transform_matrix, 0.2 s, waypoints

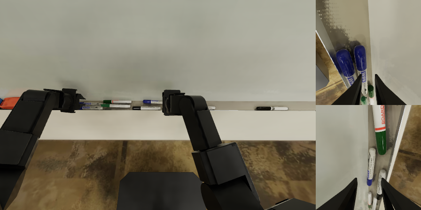R 547 -15 74, 54 18 -82, -84 0 -55, 39. L 569 390 39, 47 -20 -86, 87 -7 49, 21. Base. Camera 218 26 622, 50 0 -87, 0 -100 0
right matrix: 0.099 -0.836 0.539 0.547 -0.983 0.001 0.181 -0.015 -0.152 -0.548 -0.822 0.074; gripper: 0.039
left matrix: 0.160 0.868 0.470 0.569 0.978 -0.074 -0.196 0.390 -0.135 0.491 -0.861 0.039; gripper: 0.021
base: 0.000 0.000 0.000

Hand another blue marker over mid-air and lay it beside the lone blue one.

right matrix: 0.100 -0.835 0.541 0.547 -0.982 0.005 0.189 -0.015 -0.160 -0.550 -0.820 0.074; gripper: 0.038
left matrix: 0.180 0.871 0.457 0.568 0.971 -0.085 -0.222 0.388 -0.155 0.484 -0.861 0.028; gripper: 0.020
